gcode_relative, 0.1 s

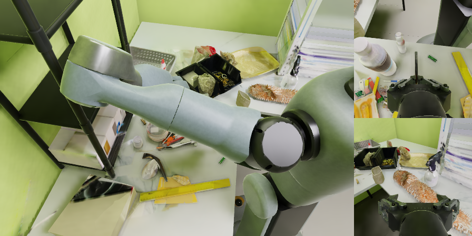R 300 -321 128, 78 24 -57, 27 -96 -4, 103. L 279 188 57, -14 -38 -91, -93 36 0, 6. Camera -179 441 875, 58 -17 -80, -28 -96 0

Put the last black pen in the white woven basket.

T2 G91 G1 X0.2 Y-0.2 Z0.5 A0.0 B0.0 C0.0 S0.0
